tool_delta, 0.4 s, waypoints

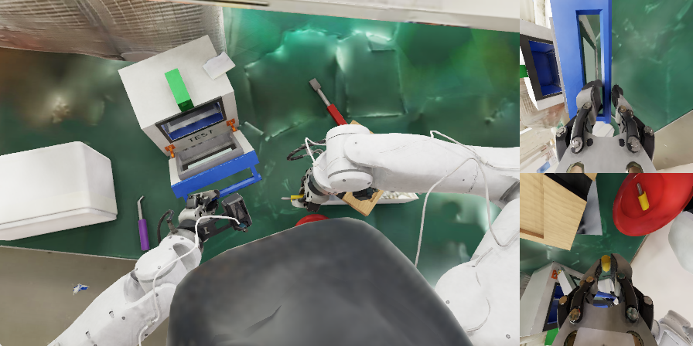R 100 887 128, -21 97 -14, -1 -14 -99, 15. L -112 867 124, 21 70 68, 32 61 -73, 16. Camera 1038, 0 98 21, 100 0 0

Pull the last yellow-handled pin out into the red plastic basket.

R550583546490495517485 L500500500500500500484
